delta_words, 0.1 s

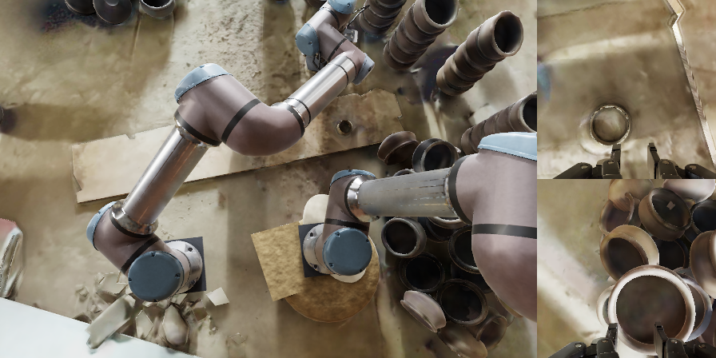R 870 764 -79, 10 98 -14, -77 17 62, 39. L 245 1021 613, 0 100 0, -10 0 -100, 29. Camera 1119, 6 98 17, 100 -6 0

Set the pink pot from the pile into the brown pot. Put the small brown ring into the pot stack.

R right 28 down 3 near 31 cw 1 close 1 L right 10 down 2 away 2 tipaway 0 open 1
